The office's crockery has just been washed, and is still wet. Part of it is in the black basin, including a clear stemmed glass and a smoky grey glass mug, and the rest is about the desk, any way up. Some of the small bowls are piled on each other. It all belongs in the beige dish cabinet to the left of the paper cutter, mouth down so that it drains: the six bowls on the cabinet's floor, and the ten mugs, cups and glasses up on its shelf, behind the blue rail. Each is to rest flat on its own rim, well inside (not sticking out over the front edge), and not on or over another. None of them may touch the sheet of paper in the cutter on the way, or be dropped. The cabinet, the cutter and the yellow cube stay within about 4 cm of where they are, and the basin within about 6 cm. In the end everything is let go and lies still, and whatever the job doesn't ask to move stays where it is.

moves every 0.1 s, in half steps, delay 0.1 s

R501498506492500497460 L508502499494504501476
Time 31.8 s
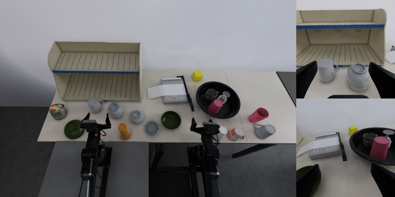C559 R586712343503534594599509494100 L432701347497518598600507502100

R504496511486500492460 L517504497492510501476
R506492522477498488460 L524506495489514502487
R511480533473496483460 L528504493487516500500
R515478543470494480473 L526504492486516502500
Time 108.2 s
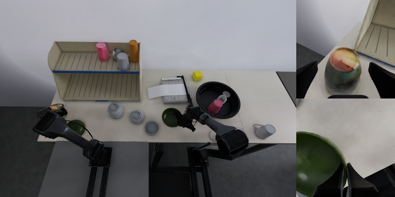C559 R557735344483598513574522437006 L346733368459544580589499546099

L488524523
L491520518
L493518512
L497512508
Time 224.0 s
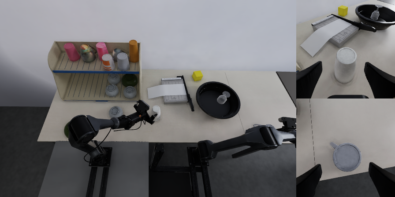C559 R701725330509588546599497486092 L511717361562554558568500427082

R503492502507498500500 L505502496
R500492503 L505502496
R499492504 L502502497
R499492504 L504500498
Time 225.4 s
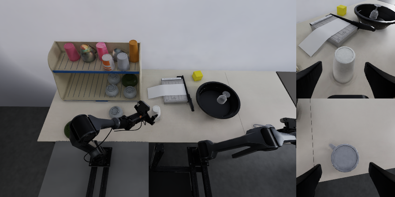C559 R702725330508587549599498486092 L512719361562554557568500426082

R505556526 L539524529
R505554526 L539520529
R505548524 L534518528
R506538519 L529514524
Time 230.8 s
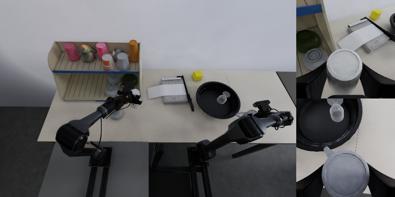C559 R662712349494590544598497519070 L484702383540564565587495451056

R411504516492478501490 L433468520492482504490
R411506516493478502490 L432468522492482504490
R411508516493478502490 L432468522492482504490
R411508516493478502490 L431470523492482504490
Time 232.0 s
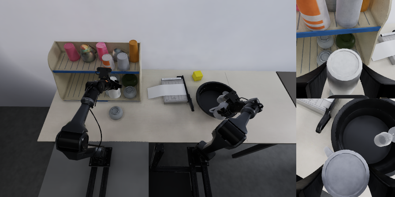C559 R620709359479591535585498553070 L450685393516572567598496482056

R415518514495480504490 L427480515492482504490
R415518514495480504490 L426478513492482504490
R417518515498480503490 L426478513492482504490
R418518514498480503490 L426478510494482505490
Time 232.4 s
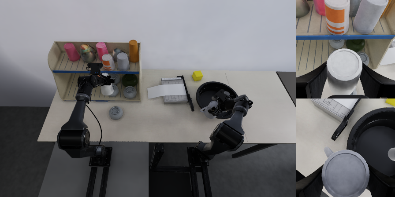C559 R606710362473591531577501564070 L438680396508574567600496493056

R418518514498480503490 L426478510494482505490
R416518513496482505490 L424478511495482504490
R414518511496482505490 L425476514495482504490
R414518511499482504490 L425478517498484503490
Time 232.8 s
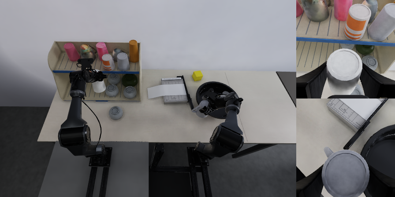C559 R592711364468591526567502574070 L426674397500575566600498503056

R414518511499482504490 L429478519498484503490
R416520510499482504490 L427480521499484504490
R416520510499480504490 L428482527499484504490
R416522510498480503490 L427484531500484503490
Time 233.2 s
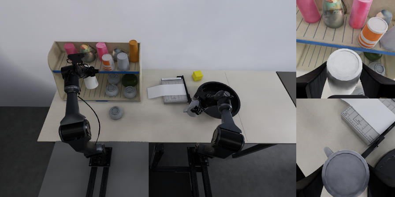C559 R578713365463590522558503582070 L415669400493574567599499512056

R416522510498482503490 L427486535502484504490
R416526510498482503490 L428488537502484504490
R414526511498482503490 L429492539505484504490
R416526513498482503490 L429492542505484504490
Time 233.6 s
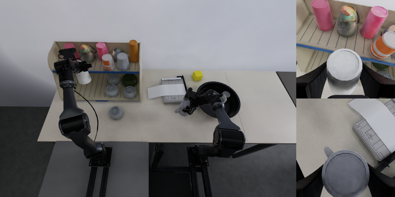C559 R564714366459589518546503589070 L403665406486572568598501520056

R416526513500484503490 L428496547506484502490
R417524515500484503490 L429494549508484503490
R415524514502484501490 L429498549509484504490
R415524514502484501490 L428498551509484504490
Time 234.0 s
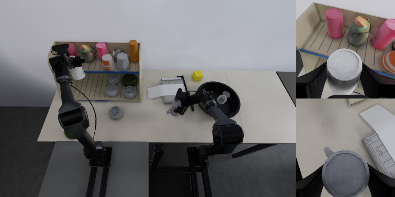C559 R550716367455588514535503594070 L393664413480569569596501527056

R416526510503486502490 L426500550511484506490
R416528510503486502490 L426500550512484504490
R415530507503486502490 L426504550512484504490
R415530504502486501490 L426504550512486504490
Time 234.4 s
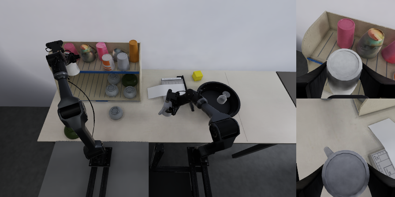C559 R537719367453588511526502597070 L383664419474566571594501533056

R419532502502486501490 L428508547512486504490
R421534499502488501490 L431508543512486504490
R431536499502490501490 L436510540511488506490
R438538499503492500490 L440510538511488506490
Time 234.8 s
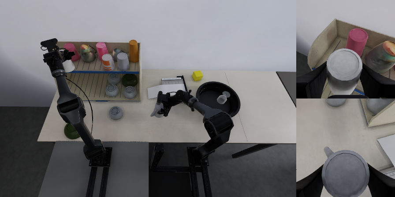C559 R522723366451587507516501599070 L371665427467561572591501541056

R448538499503492500490 L445510534509490504490
R456540500503492500490 L450510530510490503490
R464540501503494500490 L457510525508492503490
R472540501 L461510523508492503490
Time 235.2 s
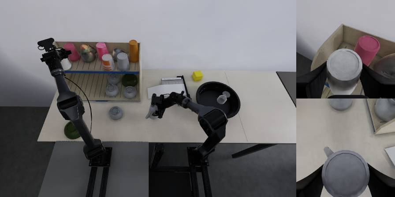C559 R514727365449586505511501599070 L364667432463557573589500545056

R478540503502498497490 L466512519508494503490
R485540504 L471514516508494503490
R490536503 L478510513506496502490
R495532504 L484514511
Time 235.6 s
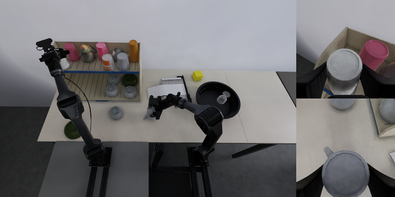C559 R511732365449586505510501599070 L359669435461554574588500547056

R499532502 L487520508
R500534500501498496490 L490520507
R501534498 L491518506
R504534495 L492518504
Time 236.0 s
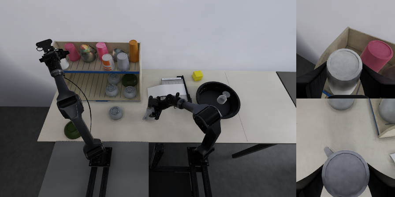C559 R510734366449586505510500599070 L358671435460554574588500547056

R504534495 L495514504
R504530495 L496510502
R504524495 L496504502
R504520495 L496502502
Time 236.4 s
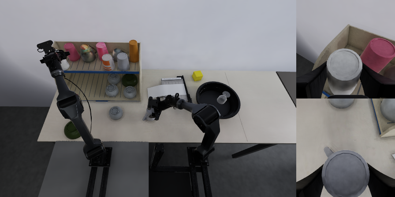C559 R510736366449586505510500600070 L358673436460554574588500547056

R504520495 L497502500
R504520495
R505520496
R505516496
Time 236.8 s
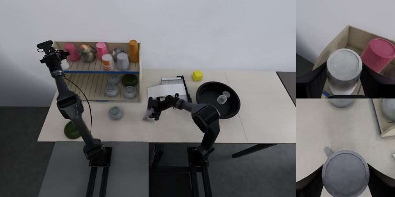C559 R510736366450586505510500600070 L358673436460554574588500547056

R502510497
R501506498
hold
hold
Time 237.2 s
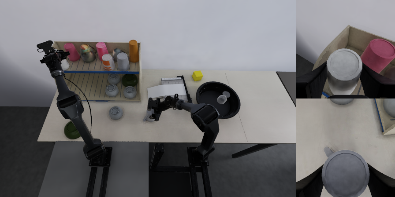C559 R510738365451587505510500600070 L358673436460554574588499548056

hold
hold
R500500500500500500521 L500502500498498499527
R500500500500500500521 L500502500498498499527
R500500500500500500518 L500502500498500499522
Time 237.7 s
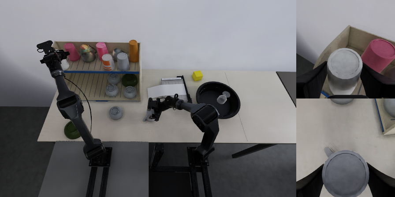C559 R510738365451587505509500600080 L357673436459554574587499548069

L502502501498500499505
hold
hold
L502504501
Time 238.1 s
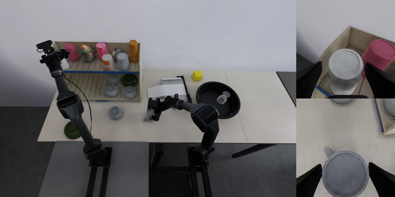C559 R510738365451587505509500600090 L357672435459554574587499549082

hold
hold
R517488497498502499500 L508488486502502501500
R534478495500504500500 L517474473
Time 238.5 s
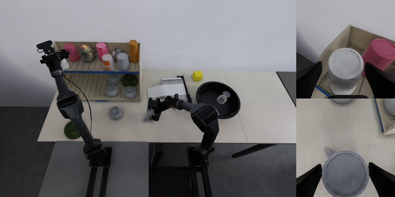C559 R510738365451587505509500600090 L357673435459554573587499549082

R557472490498510499500 L534468458499502504500
R575472486498516499500 L545462449499504504500
R581478488498520496500 L556472447500506507500
R580482492500524497500 L567486453498508509500
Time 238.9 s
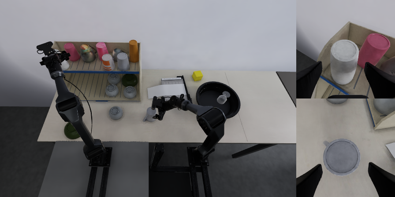C559 R518733366451586511516497599090 L362670428460556572588500548082

R577488500500528497490 L575502463497510510511
R575490506501532498490 L578512468497512510511
R573492512503534500494 L577518473498514509506
R574494515506536499500 L577520477501514508500
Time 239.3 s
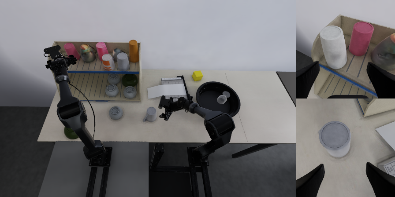C559 R528730365453587516528497596081 L372671422461557573590505544092

R573496516506536499500 L577522480503514510500
R573496516506538499500 L577524483504516508500
R571496518506538499500 L579524484504516508500
R571496518506538499500 L577524483504518508500
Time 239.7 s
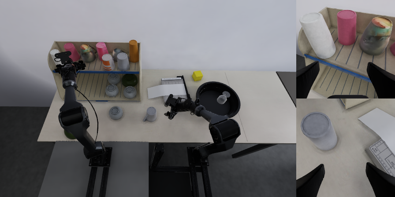C559 R540729368457585530548494587080 L387677418466556575593509536093

R570498520507538500500 L579524481504518508500
R569498521507538500500 L579526481504520508500
R569498524507538500500 L579528481504520505500
R567496524508540503500 L579528481504522505500
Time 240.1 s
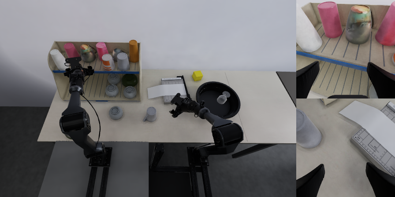C559 R551728372465584541565490576080 L399682414471555578596512526093

R568496523508540503500 L578528478505522504500
R568496523508538503500 L578528478506522505500
R568496523508540503500 L578530478506524505500
R568496523509540504500 L579530477506524505500
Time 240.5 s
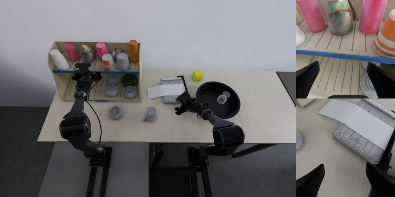C559 R561727376473582551578487561080 L411688411479554582598514515093

R569496521509540504500 L579530477505526504500
R570496520509540502500 L579530474505526504500
R569496518509538502500 L580530472506528502500
R569496518508540503500 L579530471506528502500
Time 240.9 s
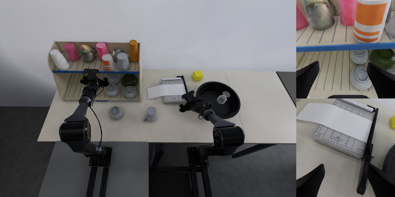C559 R571726380484578560590487542080 L423694407490553584599516502093

R570498517509538502500 L580530469504530501500
R571500515509538502500 L578530468504530501500
R572502513509538502500 L579530467503532500500
R570502512509538502500 L579532464503532500500
